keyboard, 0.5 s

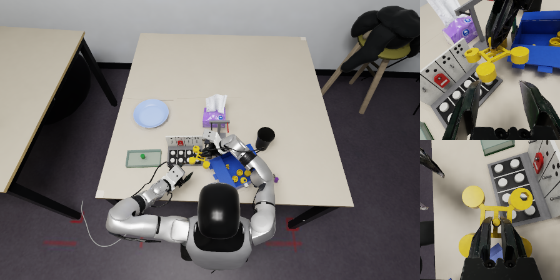R -20 945 453, -71 70 4, 21 16 97, 9. L -81 933 378, 61 38 70, 68 21 -70, 44. Camera 1077, 1 87 48, 100 -1 0

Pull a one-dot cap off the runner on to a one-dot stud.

R> x9 L> a1 w15 k9 q4 j2
